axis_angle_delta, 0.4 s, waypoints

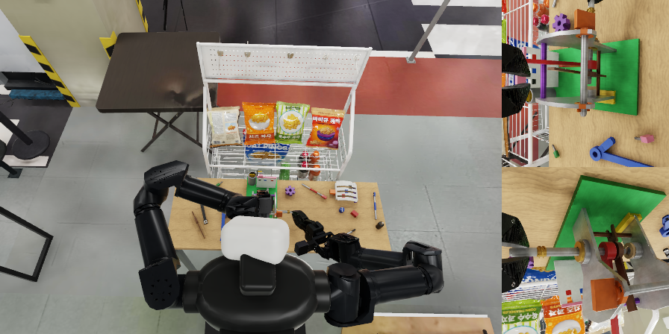R 387 -187 77, 77 47 -43, 50 -3 87, 11. L 400 -31 216, 52 -1 -86, 4 100 1, 12. Camera -112 20 1347, 50 -1 -86, 0 -100 1

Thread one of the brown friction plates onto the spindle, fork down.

right position: 0.0 -1.4 -0.2; rotation: -0.81 -0.42 -0.41 0.6; gripper: 0.0
left position: 0.1 0.0 0.0; rotation: -0.03 0.43 -0.90 0.1; gripper: 1.3
